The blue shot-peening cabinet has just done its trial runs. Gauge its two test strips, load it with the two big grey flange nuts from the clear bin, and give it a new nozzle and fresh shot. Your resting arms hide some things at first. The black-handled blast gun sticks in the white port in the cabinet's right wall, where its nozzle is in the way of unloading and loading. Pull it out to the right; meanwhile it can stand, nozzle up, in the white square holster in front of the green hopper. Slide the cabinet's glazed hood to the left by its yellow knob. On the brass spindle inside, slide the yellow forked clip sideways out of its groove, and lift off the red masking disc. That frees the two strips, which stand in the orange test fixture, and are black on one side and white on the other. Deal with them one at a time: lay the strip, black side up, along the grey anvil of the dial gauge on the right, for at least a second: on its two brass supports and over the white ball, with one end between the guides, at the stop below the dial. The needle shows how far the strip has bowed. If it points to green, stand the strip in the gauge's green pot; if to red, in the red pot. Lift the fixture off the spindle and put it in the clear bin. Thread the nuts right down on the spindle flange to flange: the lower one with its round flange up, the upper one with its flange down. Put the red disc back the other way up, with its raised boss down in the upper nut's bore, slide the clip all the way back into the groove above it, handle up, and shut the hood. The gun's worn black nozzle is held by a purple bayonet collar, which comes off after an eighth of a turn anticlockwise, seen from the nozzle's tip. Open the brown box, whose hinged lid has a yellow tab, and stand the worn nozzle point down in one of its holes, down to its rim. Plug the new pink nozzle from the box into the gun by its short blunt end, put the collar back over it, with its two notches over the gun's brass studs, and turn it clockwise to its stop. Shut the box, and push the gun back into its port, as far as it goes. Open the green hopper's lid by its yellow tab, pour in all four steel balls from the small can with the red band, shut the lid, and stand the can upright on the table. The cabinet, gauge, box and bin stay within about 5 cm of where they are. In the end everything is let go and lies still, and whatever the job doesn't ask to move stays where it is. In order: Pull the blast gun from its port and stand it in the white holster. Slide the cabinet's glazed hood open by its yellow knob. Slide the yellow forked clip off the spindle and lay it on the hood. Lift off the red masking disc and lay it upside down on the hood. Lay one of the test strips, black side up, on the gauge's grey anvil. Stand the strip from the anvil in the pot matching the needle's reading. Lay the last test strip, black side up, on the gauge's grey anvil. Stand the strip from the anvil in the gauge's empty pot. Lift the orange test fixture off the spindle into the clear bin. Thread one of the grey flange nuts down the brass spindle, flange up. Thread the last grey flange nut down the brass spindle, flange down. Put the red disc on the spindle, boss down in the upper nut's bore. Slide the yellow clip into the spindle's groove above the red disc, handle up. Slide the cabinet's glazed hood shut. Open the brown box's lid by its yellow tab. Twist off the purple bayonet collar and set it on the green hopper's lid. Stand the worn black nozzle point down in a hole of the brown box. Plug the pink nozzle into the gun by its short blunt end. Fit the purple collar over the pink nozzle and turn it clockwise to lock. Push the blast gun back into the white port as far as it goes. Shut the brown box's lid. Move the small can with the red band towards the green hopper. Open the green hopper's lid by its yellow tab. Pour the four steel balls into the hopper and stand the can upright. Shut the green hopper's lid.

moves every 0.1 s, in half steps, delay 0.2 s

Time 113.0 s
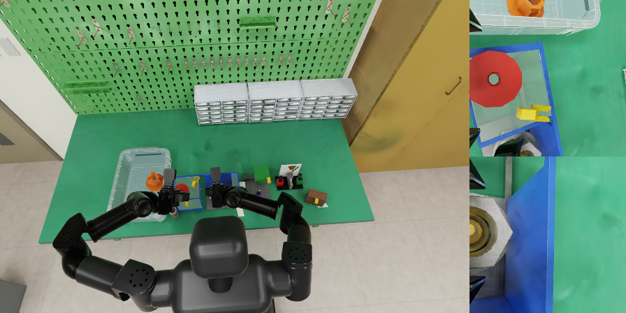C558 R478831408492582556599502511090e557764342 L432801389506582557599500488096e368731305

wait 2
L501518512500504500500
L502534522500506500500
L502536522498506500500
L500530518
L499514512
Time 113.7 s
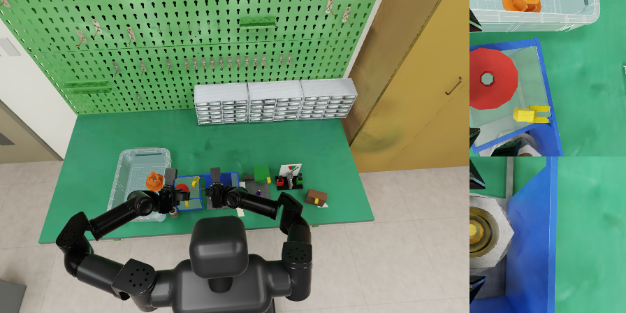C558 R478831408492582556599502511090e558764342 L433806393509582556599500485096e369732307

L501512508
L503514510
L501516510
L501512510
